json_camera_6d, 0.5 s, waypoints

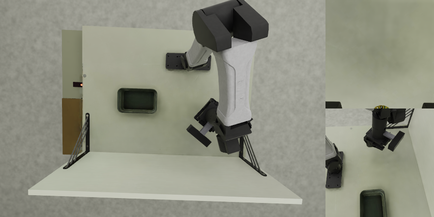R 207 -16 643, -2 -12 99, -77 -64 -9, 30. Camera 717, 1 8 -100
{"arm": {"position": [0.207, -0.016, 0.643], "rotation": [-0.644, 0.761, 0.083, -0.765, -0.637, -0.095], "gripper": 0.030}}

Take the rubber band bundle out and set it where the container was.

{"arm": {"position": [0.273, -0.015, 0.662], "rotation": [-0.504, 0.860, 0.077, -0.864, -0.500, -0.062], "gripper": 0.025}}
